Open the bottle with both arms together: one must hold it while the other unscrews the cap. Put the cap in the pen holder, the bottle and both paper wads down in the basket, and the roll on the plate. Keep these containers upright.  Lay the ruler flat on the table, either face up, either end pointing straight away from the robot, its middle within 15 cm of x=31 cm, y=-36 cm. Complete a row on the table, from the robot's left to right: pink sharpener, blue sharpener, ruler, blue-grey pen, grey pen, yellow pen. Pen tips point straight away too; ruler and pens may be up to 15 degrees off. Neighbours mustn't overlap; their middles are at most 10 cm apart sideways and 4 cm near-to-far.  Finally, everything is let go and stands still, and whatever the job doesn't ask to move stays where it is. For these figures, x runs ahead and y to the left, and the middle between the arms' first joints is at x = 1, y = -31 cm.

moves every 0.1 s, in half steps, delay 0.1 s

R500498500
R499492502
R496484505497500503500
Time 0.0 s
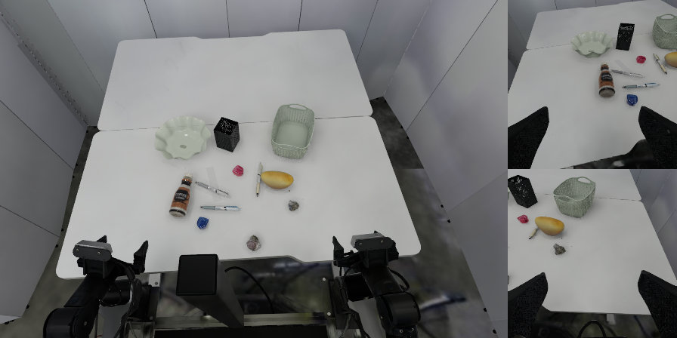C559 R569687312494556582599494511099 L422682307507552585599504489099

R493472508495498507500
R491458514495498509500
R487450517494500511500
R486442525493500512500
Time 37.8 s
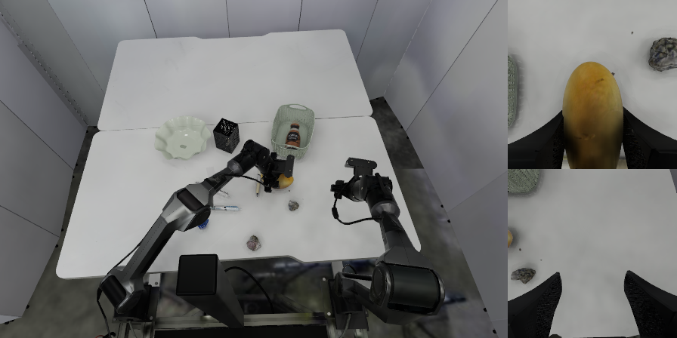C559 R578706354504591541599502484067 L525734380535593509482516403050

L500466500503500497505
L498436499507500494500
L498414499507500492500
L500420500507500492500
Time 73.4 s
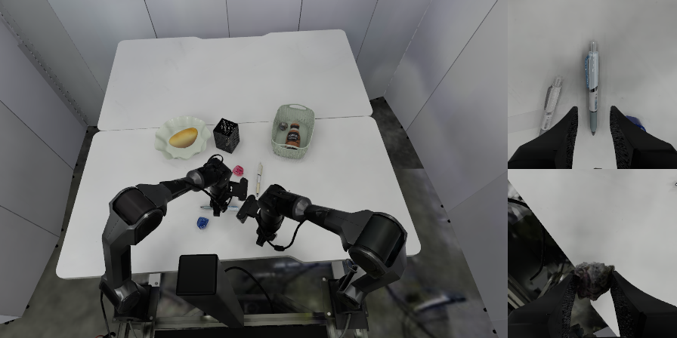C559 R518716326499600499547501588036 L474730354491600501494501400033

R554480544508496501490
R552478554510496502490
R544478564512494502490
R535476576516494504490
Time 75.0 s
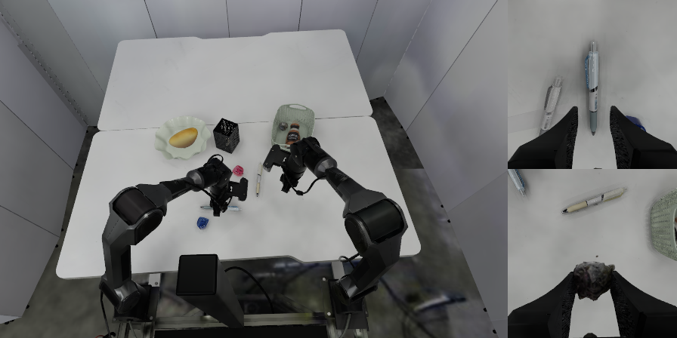C559 R531707368491598519541486590036 L474730354491600501494501400033

R495482592517496506490
R494484573515498506490
R494486573515498506490
R495486580515498506490
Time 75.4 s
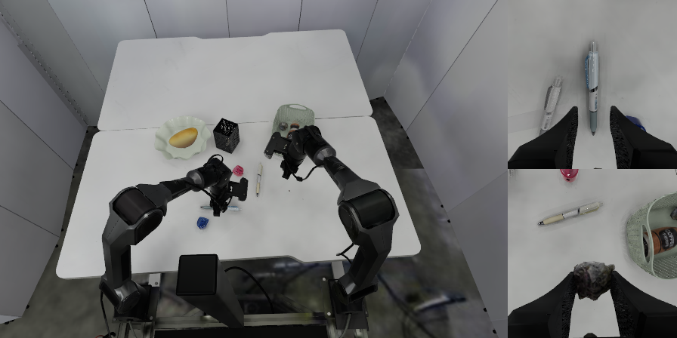C559 R531705380489596525540481590036 L474730354491600501494501400033

R495484592516496508490
R496486573514498508490
R496488573514498508490
R495490580517498506490
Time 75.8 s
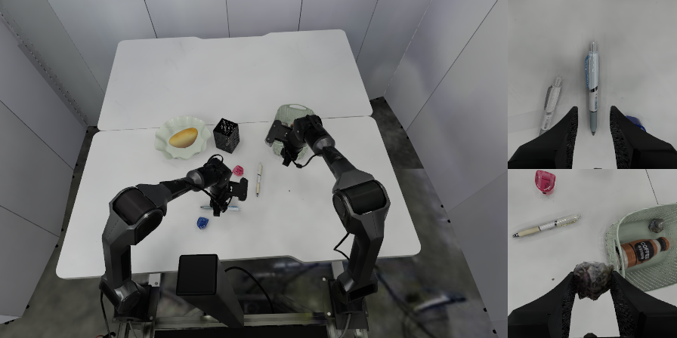C559 R531704392486594530539477589036 L474730354491600501494501400033

R497490593519496507490
R498490574515498506490
R498492574515498506490
R495492580517498506490
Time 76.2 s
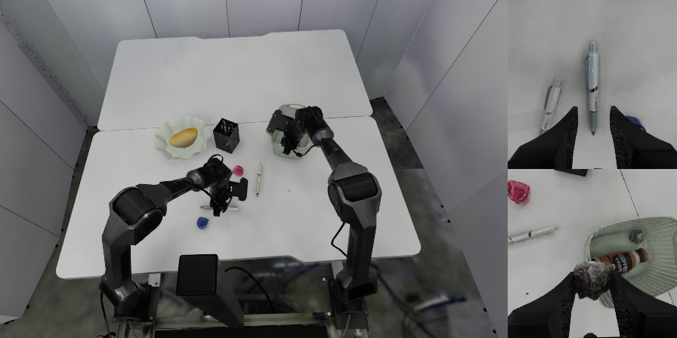C559 R531704405483592536538472588036 L474730354491600501494501400033

R496494590517496506490
R497494570514498508490
R499494570512498507490
R497496576512498507490
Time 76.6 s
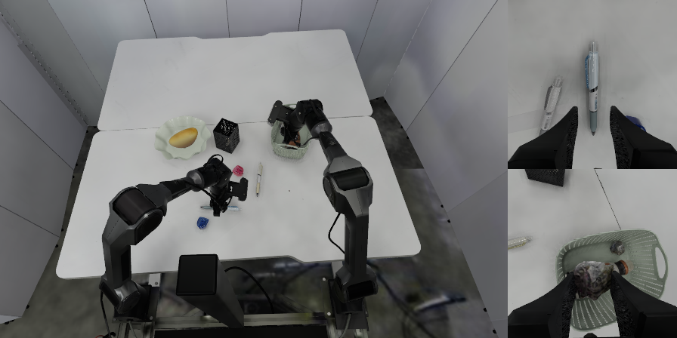C559 R531705419480588543537467587036 L474730354491600501494501400033

R497496587515496506490
R499498559511498504490
R500512551507498505490
R498524555505498504490
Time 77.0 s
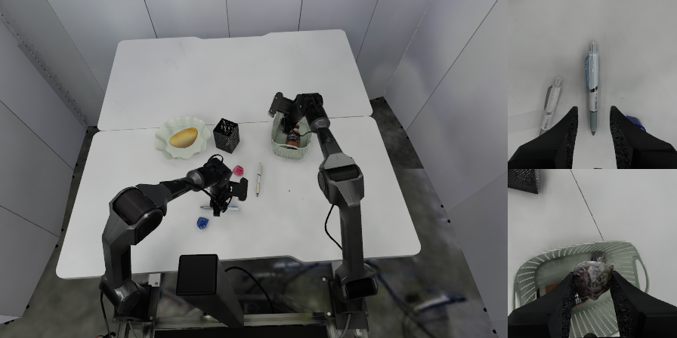C559 R531706430477585547537463585036 L474730354491600501494501400033

R496548544501498503490
R498570521494498500490
R498576506491500501490
R495566502491500501490
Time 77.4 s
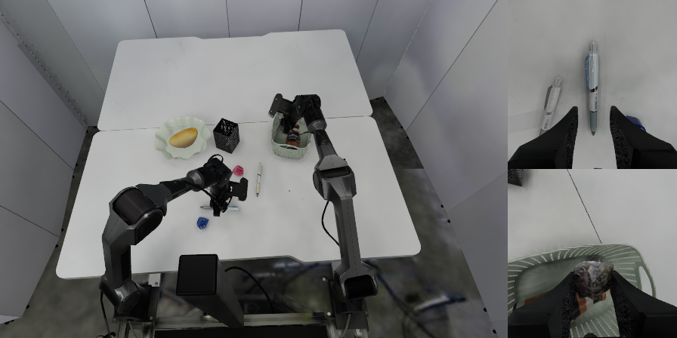C559 R532718435477586545536465587036 L474730354491600501494501400033

R496546505
R495538507497500501490
R495528507
R495522507502502501490
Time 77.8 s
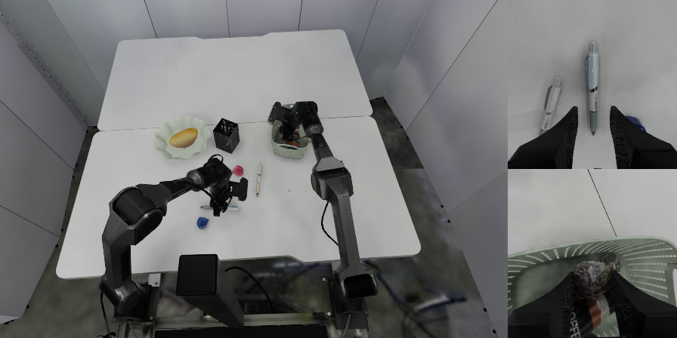C559 R532726435477589541535469588036 L474730354491600501494501400033

R495516507502502501490
R495516507501502503490
R495512507
R495508507502500501490
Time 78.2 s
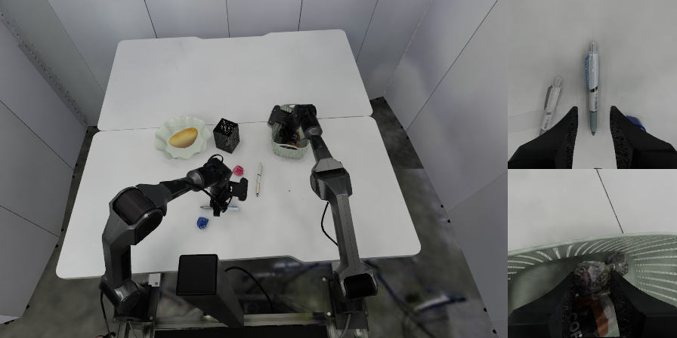C559 R532731434478590539535470589036 L474730354491600501494501400033

R495504509
R495504507502502501490
R496504505
R497500503499502502514
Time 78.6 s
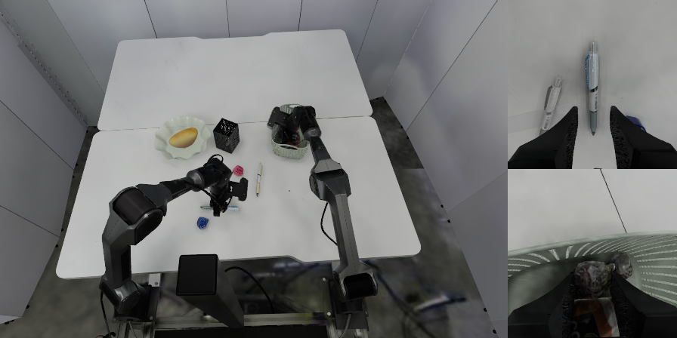C559 R532733435478589539535470589036 L474730354491600501494501400033

R497496501502500501514
R497494501502502501512
R497492503
R497486507
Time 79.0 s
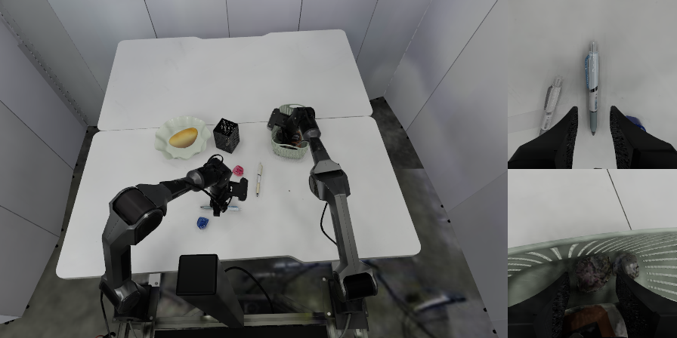C559 R532735435478590537535472589048 L474730354491600501494501400033

R497484507
R497486507
R499488504
R497494501
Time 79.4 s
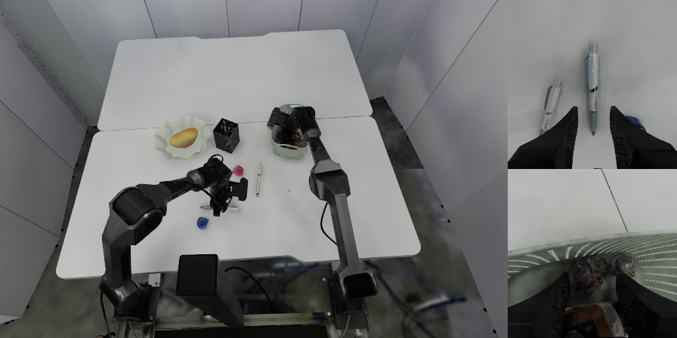C559 R531734435478589539536470588048 L474730354491600501494501400033

hold
R501506498
R501506498
R501506498
R501506498
R501504498
R501504498
R501504498
R501504498
R501504498
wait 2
L500512500
L500522500
L500540500499498502500
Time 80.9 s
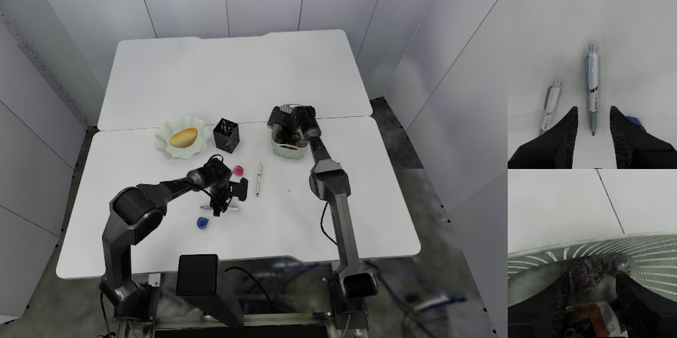C559 R531733436478589540536470588048 L474731354491600501494501400033

L498552499
L496548499
L496536499
L496520499
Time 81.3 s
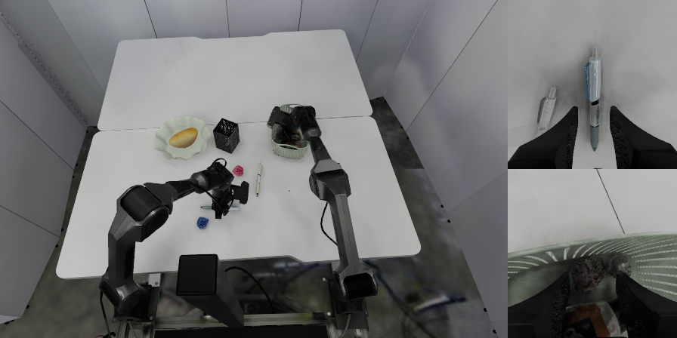C559 R531733436478589540536470588048 L474737355491600501495500400033

L494510498
L494506498
L493506497
L494504498499498502468
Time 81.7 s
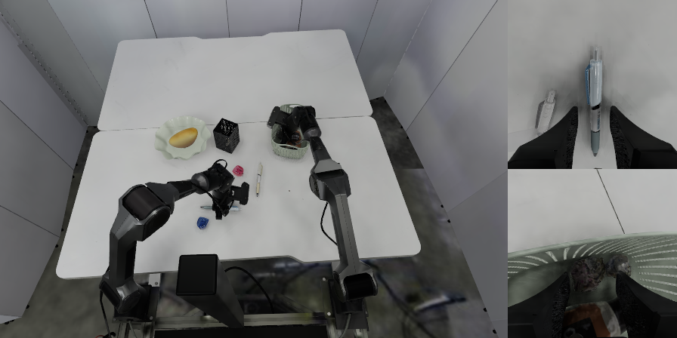C559 R531733436478589540536470588048 L474738355491600501494501400033

L494506498499498502468
L494504498499498502482
L494504498497500501492
L497504497497500501492
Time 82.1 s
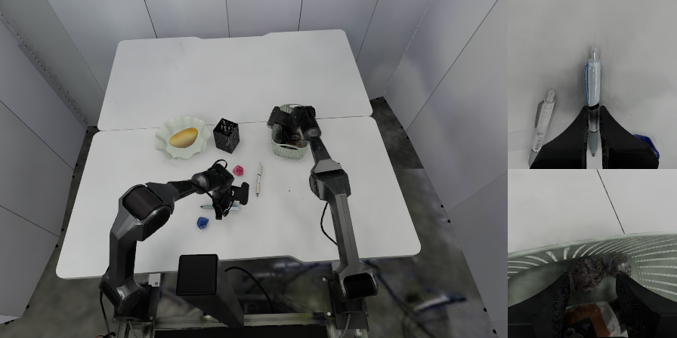C559 R531733436478589540536470588048 L474739355491600501495501400010

L497502497500500500492
L497484497
L497466497
L497450497
L498434499
L501444503
L505458504
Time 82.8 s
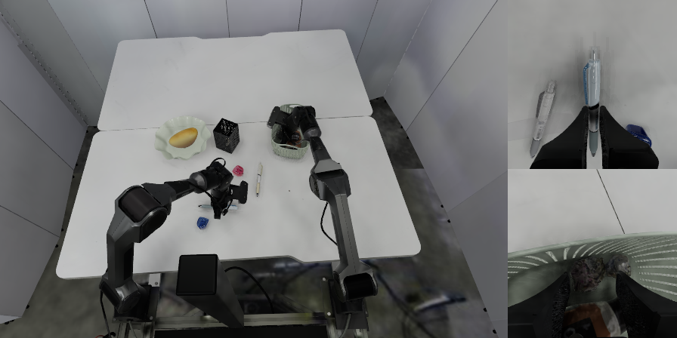C559 R531733436478589540536470588048 L473733354490599501496500400010

L505472504
L507476505
L507476505
L507478505
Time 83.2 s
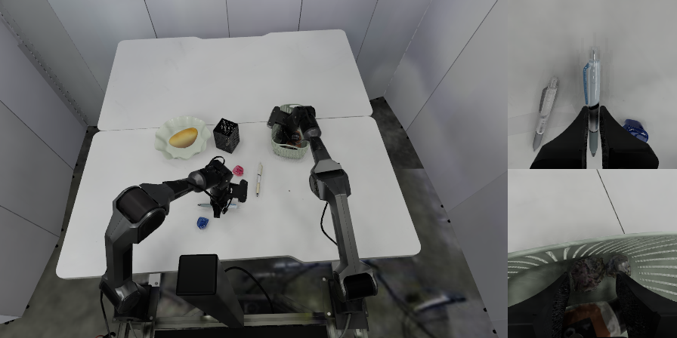C559 R531733436478589540536470588048 L473732354490599501496500400010

L505482504
L504488501
L502494501
hold
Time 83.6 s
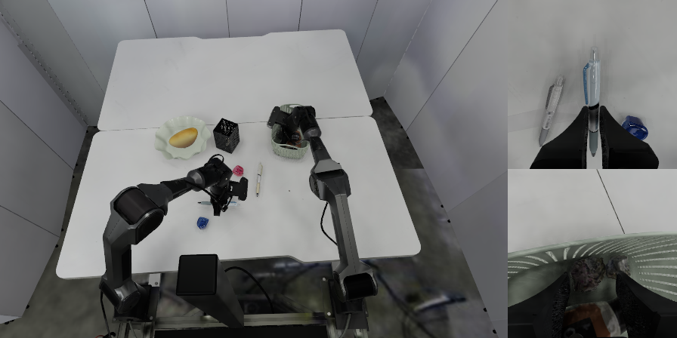C559 R531733436478589540536470588048 L473730355491600502495501400010

hold
hold
R500488500
R500474500502500501500
R502444501506500500500
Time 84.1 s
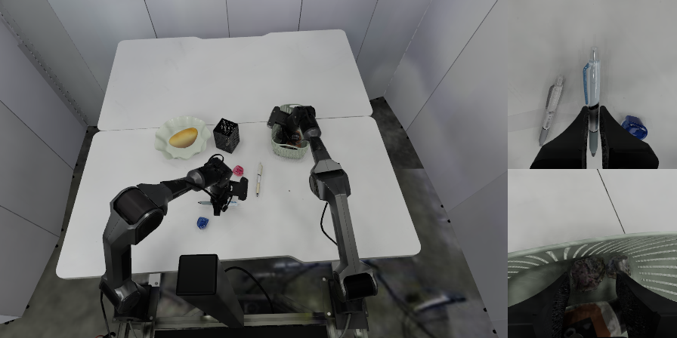C559 R531733435478589539536470588048 L473730355491600502495501400010

R504418501508500501500
R503422503508500501500
R520422503512500492500
R535424503515502484500
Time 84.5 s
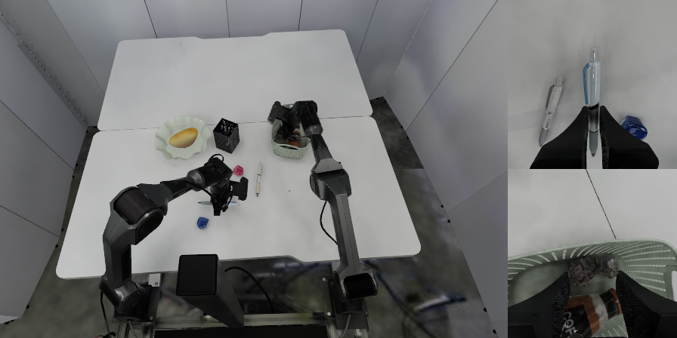C559 R532725436478588541535468588048 L473730355491600502495501400010

R559430503519502473500 L503502497498506499492
R572432508524502466500 L508502497498512499492
R580436505526498461484 L514502492498524499492
R581440501525496458484 L521502491500534500492
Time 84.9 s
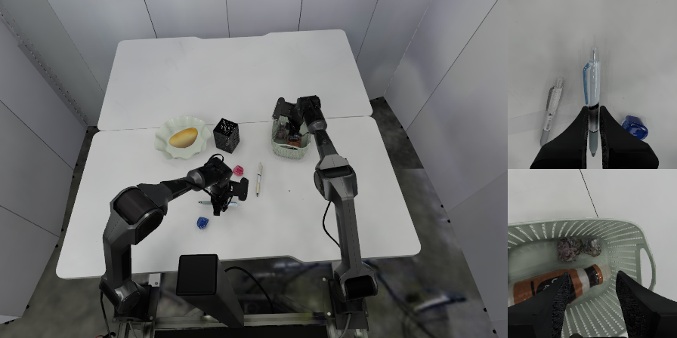C559 R542715435493587548529456585041 L474730355491600502490501400010

R578438493525492458491 L527504485500544500492
R574436490525488458500 L532506482500550500492
R567436483525484458500 L534508483500552500492
R562438479525482458500 L534508485501552498492
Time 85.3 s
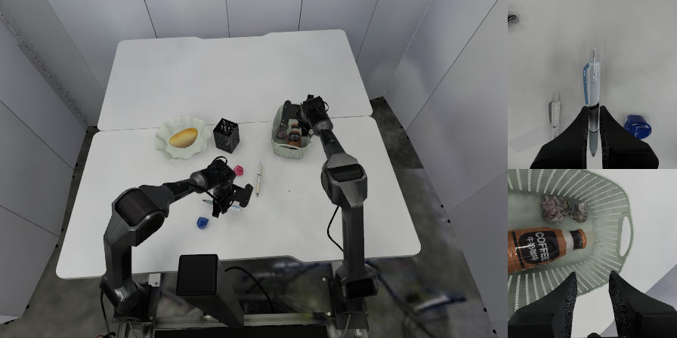C559 R552709432508583555514444582033 L477730353492600502469499405010

R554440471522478459500 L534508485501552498492
R547442467521474461500 L534510483501552498492
R538446461519472462500 L537510482503552499492
R532450456516468463500 L537512482503552499492
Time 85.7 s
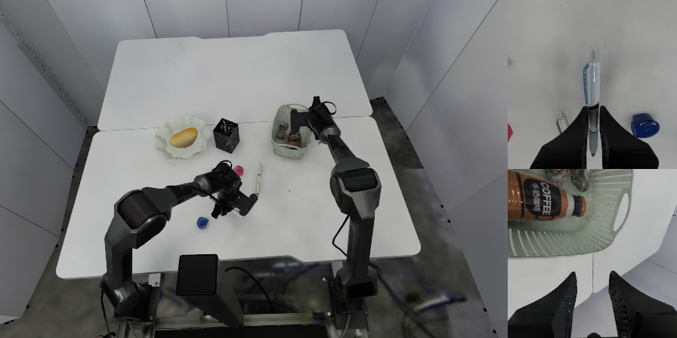C559 R561701425518574565487436576033 L482730350493600504441499419010

R521458450515466465500 L535512481502552501492
R514464447513464466500 L532514482502552501492
R506472440512462468500 L532514482502552501492
R501476436510460469500 L532516482502552501492
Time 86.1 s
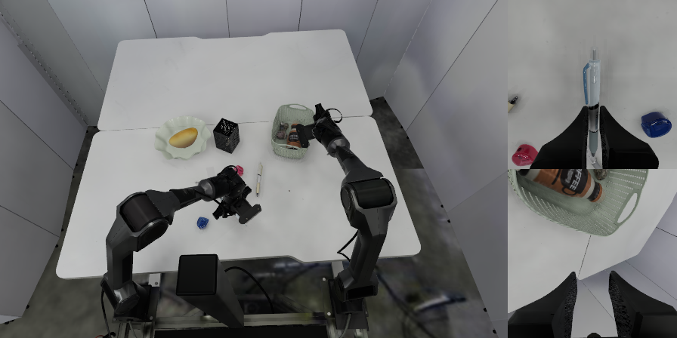C559 R564698416518568571464437569033 L486729347495600505424500435010

R494486431508460473500 L533516481502552501492
R489492427506458472500 L533516481502552501492
R484500423505458476500 L533514481502552501492
R482506423502458479500 L531514480502550501492
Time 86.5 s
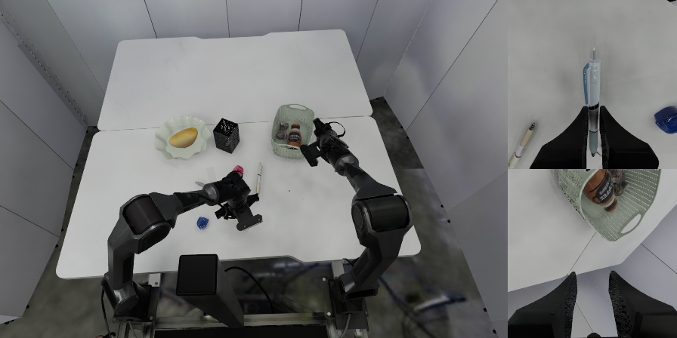C559 R564697403512564576440444557033 L490730344497600506409500459010

R485502443503470486500 L525514486502538501492
R485506445501470487500 L523516485502534501492
R481512437500470489500 L523518485502534501492
R482514440500470489500 L523518485502532501492
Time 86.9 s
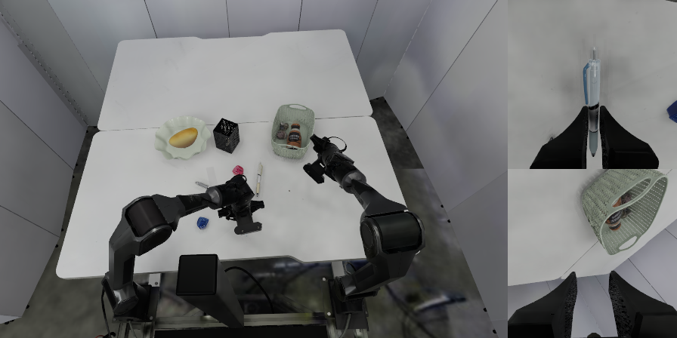C559 R561700392503564576426450545033 L493730342498600507402500479010

R483514444499474491500 L518526487502526501492
R484512453500478494500 L514530490502518501492
R486508458500480494500 L512532492502514501492
R488506465501484496500 L507532492499512502492
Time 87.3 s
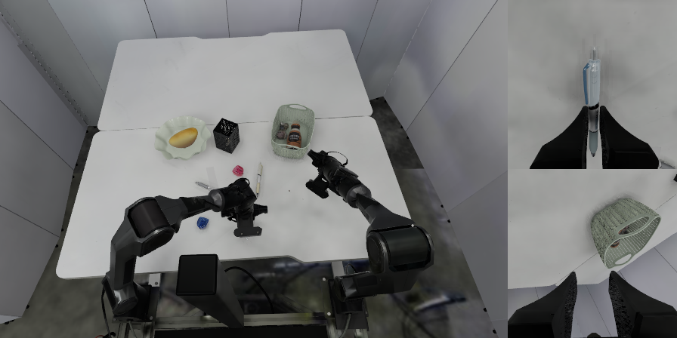C559 R559703382496566575418455536033 L496731341500600508400501491010

R489504472501486496500 L504532491499510502492
R492500482501490498500 L501528492499508504492
R493500485501490498500 L501528492499506502492
R494498487501492498500 L501528492
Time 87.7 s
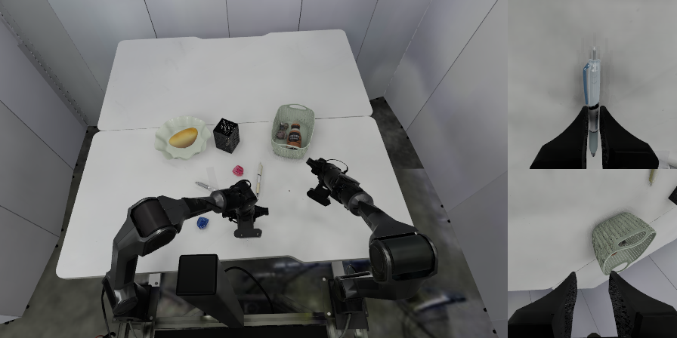C559 R558705378493567574415457531033 L497733341501600508400501495010

R492498486501492498500 L501530492
R492500486500492500500 L499532491
R491500484500492500500 L499532491
R492498488501494503500 L499528491
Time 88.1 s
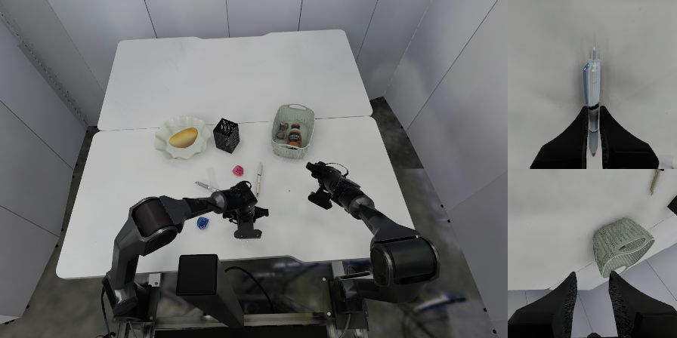C559 R558706375492568573413460527033 L497735340501600508400502495010

R493494495 L498522493500504504518
R494492500 L498520493500502504518
R496492500 L498520493499502504513
R496492500 L498518493
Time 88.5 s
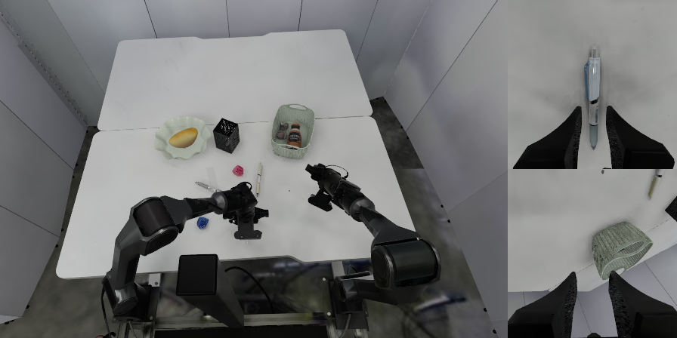C559 R557706374491568573412460526033 L497736340501600508400501496026

R496492500 L500514496
R497494501 L500508496
L499504497
L500502500
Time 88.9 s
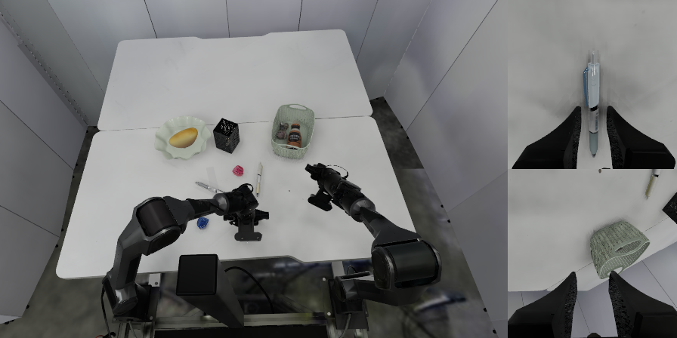C559 R556706374490567574412459525033 L497738339500600507400500496026

hold
hold
hold
hold
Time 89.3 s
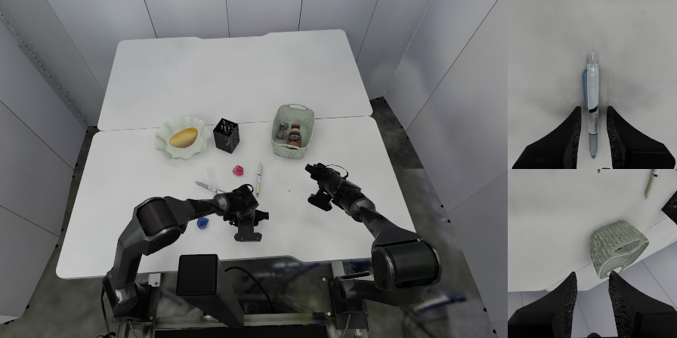C559 R556705374489567574413458525033 L497738339500600507400500497026

R500492489504500501500 L500486500
R500484478506498502500 L500474500
R497470469512498502500 L494454517506496496500
R495460462515496501500 L487434534510494491500
R483472483507494498500 L474432557514488486500
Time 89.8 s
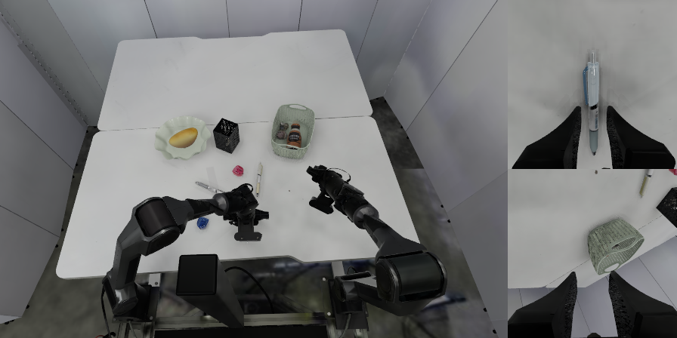C559 R557702371488563577413456523033 L497736340501600509400501497026

R470488506498494495500 L460444572516484485500
R465500519492494493500 L454460577518484486500
R457512533485494490500 L456466577522486483520
R449524538476492489500 L455466579522486481520
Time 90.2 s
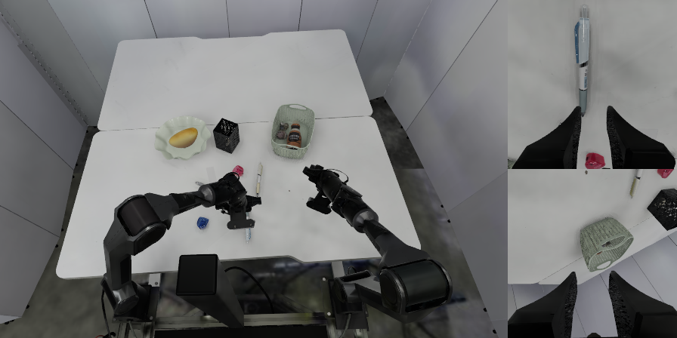C559 R552699371487563577411458519033 L490728351507598518401509489035

R443534543473490487500 L452464580524484481511
R457528529480492490500 L465470557518488486500
R453532523480494490500 L462468554518490486500
R444538524479492488500 L455464558521488484500
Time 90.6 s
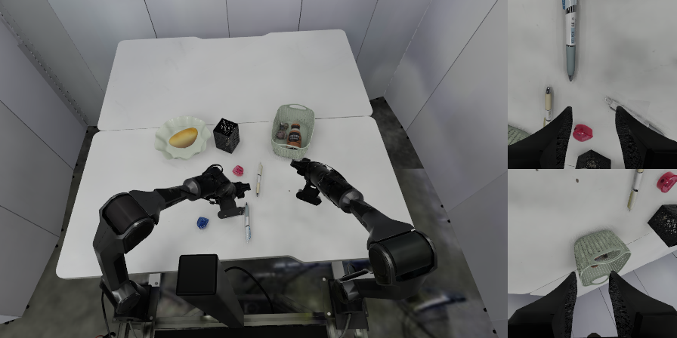C559 R545703377487571569409465519033 L484726360513595528403518484046

R434544528476492484500 L447460567523486483500
R452536520481494488500 L459466553519490488500
R450538513481494488500 L456464549519490488500
R440544511480492486500 L448460551522490487500
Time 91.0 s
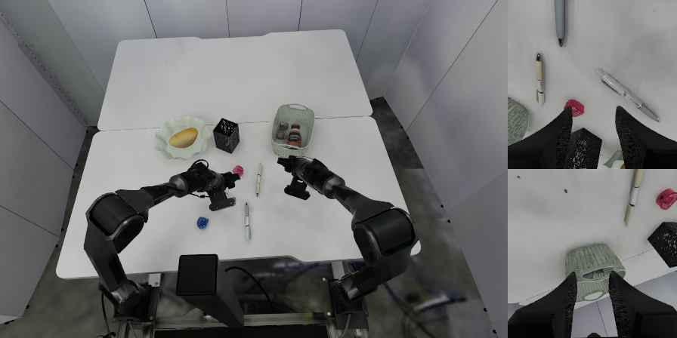C559 R536709381489578561406473519033 L477722369517591538406526480046

R427552513479490483500 L437454558527486485500
R447540505483494487500 L452460546521490489500
R449542500483494487500 L452458542521490489500
R443548498482494485500 L444454541524490488500
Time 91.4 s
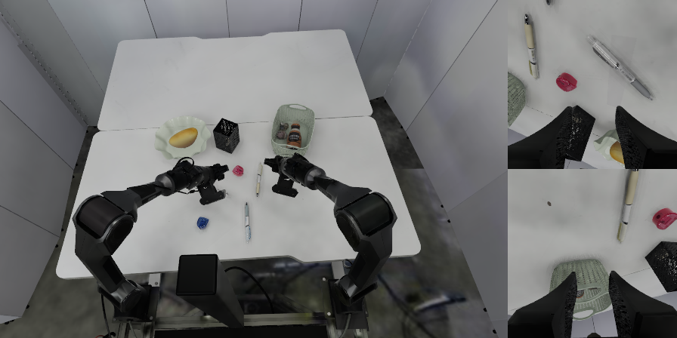C559 R527715383493584554403481516033 L469718376519585548408533478046

R432554498480492484500 L434450545527488487500
R449544493483494487500 L450458536521492489500
R455540489485496488500 L454458530521492491500
R457538488485496488500 L456460526520494493500
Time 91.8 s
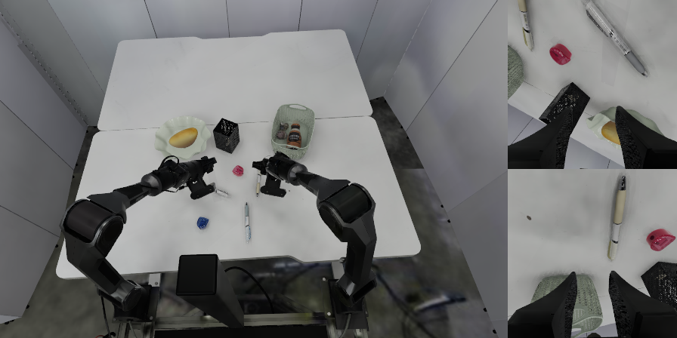C559 R518722384497588547402489513033 L461713381521579558412541476046

R457538488487496489500 L455460523520494493500
R464534486487496489500 L457462522520494493500
R471530487488496491500 L465466519517496494500
R475522488490498492500 L473470515513496494500
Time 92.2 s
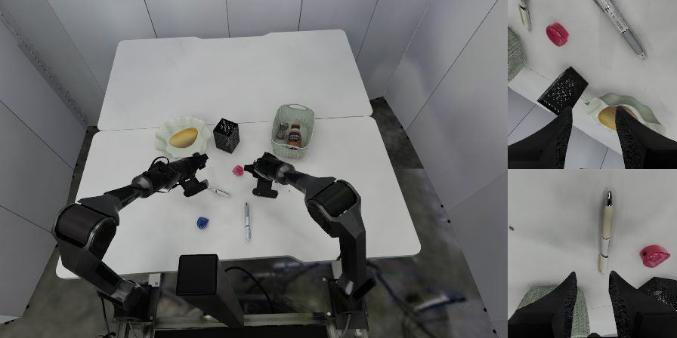C559 R513727384500590543401495511033 L455710384521573565414546477046

R479520488491498495500 L478472513512498496500
R481518488492498493500 L479472511510498497500
R482518487491498495500 L479474509510498497500
R482518487491496495500 L477474509510498495500
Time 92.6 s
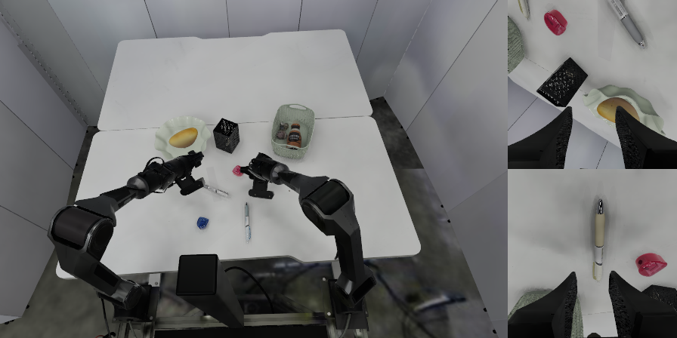C559 R510729383502591541401497511033 L452708386521570568415548477046

R482518487493496495500 L477474509510498495500
R485516488494496493500 L482476508510498497500
R489512489495498496500 L486478508507500498500
R493508491495498496500 L491480507507500498500
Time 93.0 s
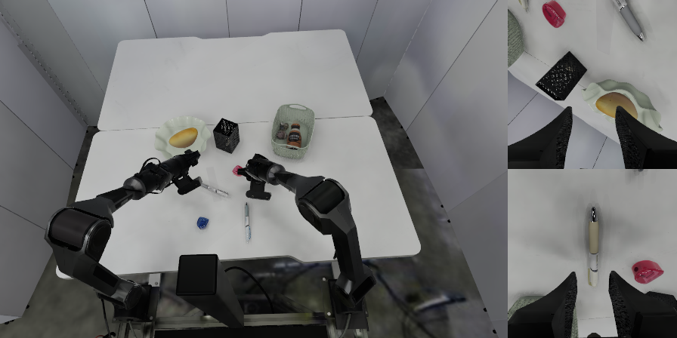C559 R508731382502592539401498510033 L449707386521568570416550477046

R495506492 L492482505
R495506492 L494482504
R495506492 L494482504
R497506492 L494484504
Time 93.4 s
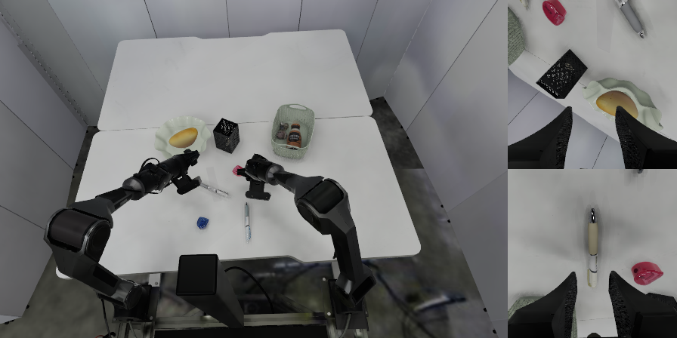C559 R508731382503592539400499510033 L449706386521567571416550478046

R498504495 L497490503
L497496501
hold
hold
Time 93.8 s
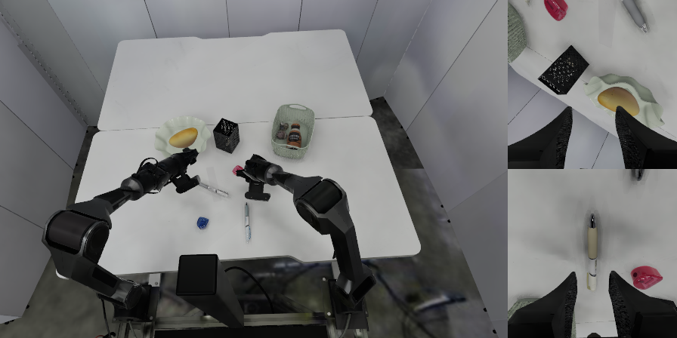C559 R507732381504593537400500509033 L448705387521566572416551479046

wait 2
R500510506
R500520511
R502536518500502500500
R503546525
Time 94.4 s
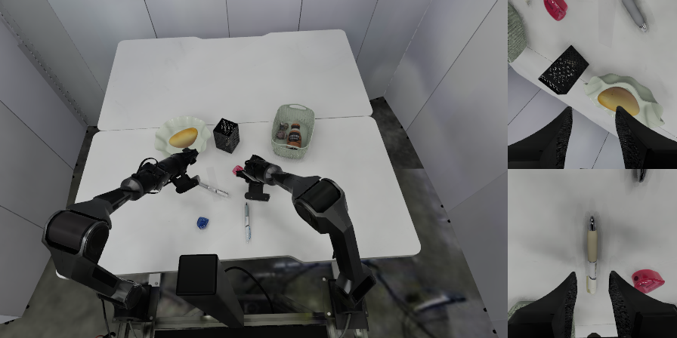C559 R507734381505593536400501509033 L448705387521566572416550479046

R502538524
R502526522
R504508519506502502500
R503506514
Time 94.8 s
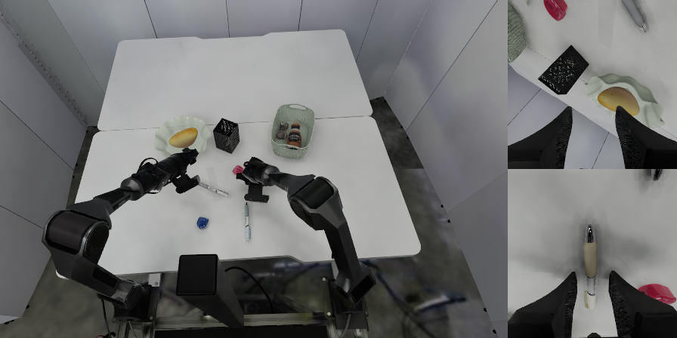C559 R507740383505593535400502509033 L448705387521566572416550479046

R506506511
R505506510
R505506508502502501468
R505506508502502501468
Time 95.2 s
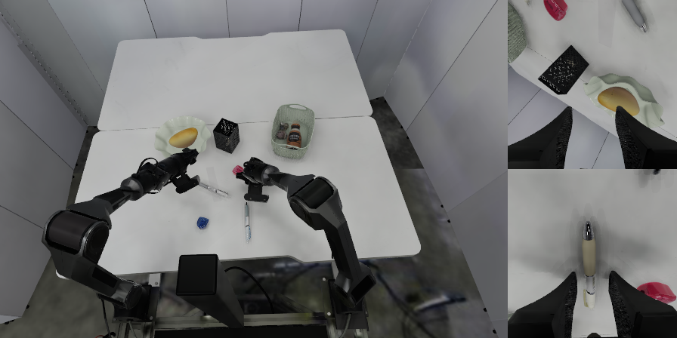C559 R506740383505593536400501509025 L448705387521566572416550479046

R508504507502502501483
R509506504501500498491
R508506501501500498491
R505504498498500499491
